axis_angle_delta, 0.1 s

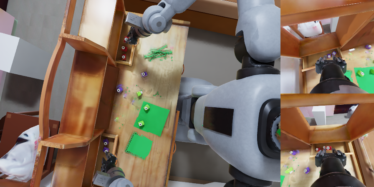R 421 -338 90, 42 -4 -91, -14 -99 -2, 31. L 469 258 92, 40 -14 -91, -32 -95 0, 33. Camera 321 -28 992, 0 -4 -100, -99 -11 0

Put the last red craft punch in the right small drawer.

right position: 0.5 -1.7 -4.8; rotation: -0.25 0.01 0.97 4.2; gripper: 1.9
left gripper: 3.3
